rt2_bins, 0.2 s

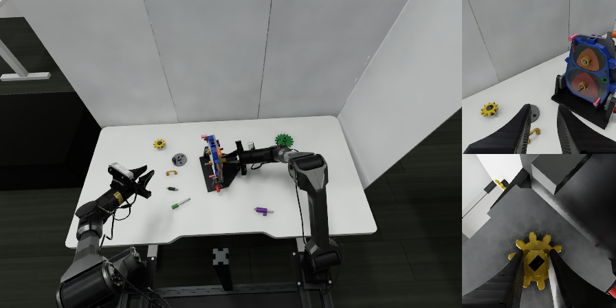R 415 -13 80, 13 93 -33, -70 -15 -70, 22. L 277 250 237, 81 -48 -33, -54 -83 -12, 24. Camera -154 -43 970, 56 1 -83, -2 -100 -2

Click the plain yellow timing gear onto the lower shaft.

0 128 128 128 128 128 128 172 128 128 128 128 128 128 192
